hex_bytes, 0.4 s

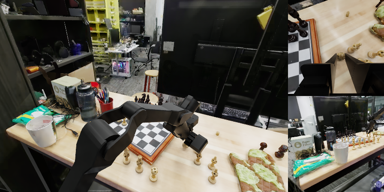R 209 462 455, 45 82 36, 63 0 -78, 17. Camera 524, 2 48 88, 100 -4 0

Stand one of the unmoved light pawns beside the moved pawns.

7A17FE89A8038097F8AB7
